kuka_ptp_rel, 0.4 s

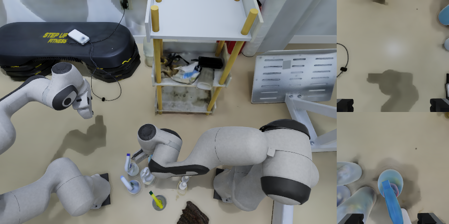R joints -9 -9 3 -147 1 138 79, 157 40 234, 0 -1 -100, 56 -83 1, 53. L joints 28 -41 43 -147 28 112 96, 380 349 342, 0 0 -100, -98 -21 0, 78. Camera -85 -22 1148, 45 -3 -89, -4 -100 1

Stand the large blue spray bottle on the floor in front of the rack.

R: PTP_REL {A1 -0.12, A2 3.12, A3 0.00, A4 -0.94, A5 -0.21, A6 4.02, A7 -0.34}
R: GRIP(53.7)
L: PTP_REL {A1 0.05, A2 -0.03, A3 0.00, A4 -0.06, A5 0.00, A6 0.03, A7 0.02}
L: GRIP(78.0)
